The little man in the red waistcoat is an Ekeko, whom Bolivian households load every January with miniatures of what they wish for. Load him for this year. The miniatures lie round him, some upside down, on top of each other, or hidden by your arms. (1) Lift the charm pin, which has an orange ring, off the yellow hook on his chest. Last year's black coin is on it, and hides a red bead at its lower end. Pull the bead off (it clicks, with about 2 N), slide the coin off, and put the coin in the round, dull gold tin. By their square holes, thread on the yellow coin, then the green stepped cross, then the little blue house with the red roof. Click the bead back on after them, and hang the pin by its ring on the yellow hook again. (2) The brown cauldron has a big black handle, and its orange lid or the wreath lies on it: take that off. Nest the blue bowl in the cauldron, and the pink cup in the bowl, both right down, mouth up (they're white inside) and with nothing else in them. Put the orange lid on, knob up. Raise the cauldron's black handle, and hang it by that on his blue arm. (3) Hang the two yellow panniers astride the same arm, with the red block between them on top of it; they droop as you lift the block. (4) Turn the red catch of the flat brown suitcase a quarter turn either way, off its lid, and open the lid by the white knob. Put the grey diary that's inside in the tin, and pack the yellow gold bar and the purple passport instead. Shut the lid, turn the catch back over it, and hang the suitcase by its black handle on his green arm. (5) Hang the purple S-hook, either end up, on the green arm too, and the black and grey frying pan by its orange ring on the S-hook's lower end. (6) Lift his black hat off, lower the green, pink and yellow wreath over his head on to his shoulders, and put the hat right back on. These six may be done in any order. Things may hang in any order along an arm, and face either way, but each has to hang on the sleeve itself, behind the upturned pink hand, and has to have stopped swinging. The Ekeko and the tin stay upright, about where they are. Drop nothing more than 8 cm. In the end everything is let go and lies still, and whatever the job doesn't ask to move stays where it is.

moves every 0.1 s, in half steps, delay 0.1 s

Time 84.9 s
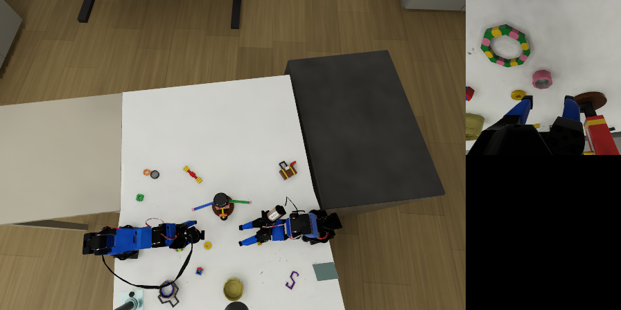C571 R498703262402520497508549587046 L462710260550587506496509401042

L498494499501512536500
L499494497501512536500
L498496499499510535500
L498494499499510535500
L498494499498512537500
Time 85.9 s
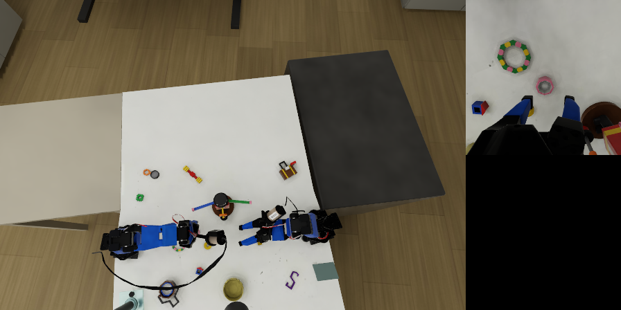C571 R498703262402520497508549587046 L462707260501600501478501402042

L498520499499504502500
L498536499
L496542500500504500500
L494538499501506503500
L494526499
L496520500
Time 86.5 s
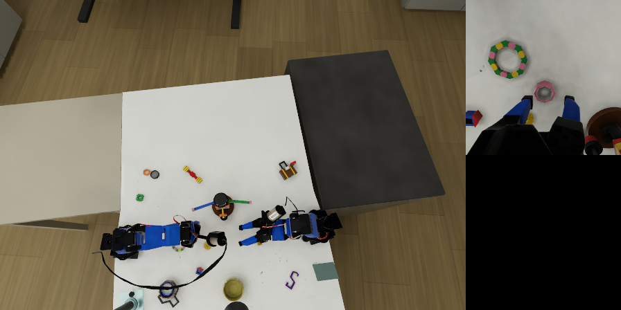C571 R498703262402520497508549587046 L462714260502600501475502403042

L498520499
L496520500
L496520500
L496516500
L496514500
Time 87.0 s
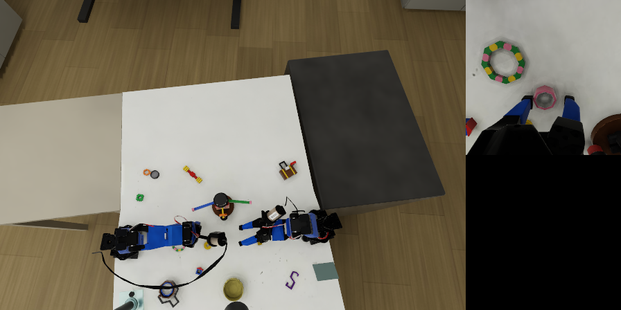C571 R498703262402520497508549587046 L462718260502600501475502403042

L496516500
L496514500
L496508500
L496508500
L496508500
L496508500
L496508500
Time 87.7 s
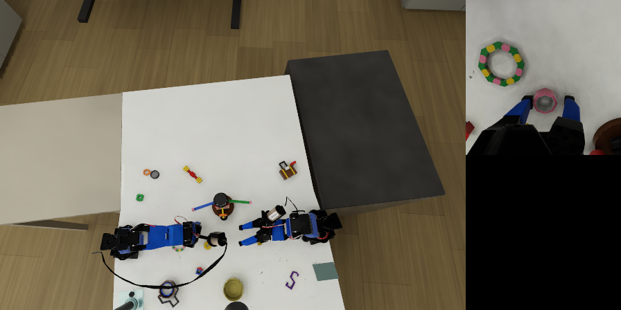C571 R498703262402520497508549587046 L462719260502600501474502403042

L496508500
L497506498
L497506501
L497506501
L497506498
L496506500
L497506501
L497506501
L500492500
L503480499500498500500
L502482504501496498500
L501484506501496498500
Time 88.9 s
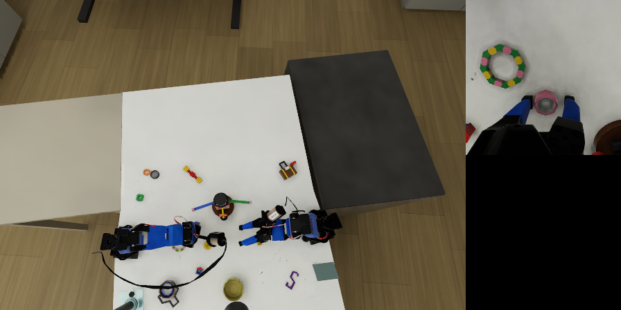C571 R498703262402520497508549587046 L461719260500600501474501403042

L504486505
L505488503
L505490503
L505490503
L505490503
L505490503
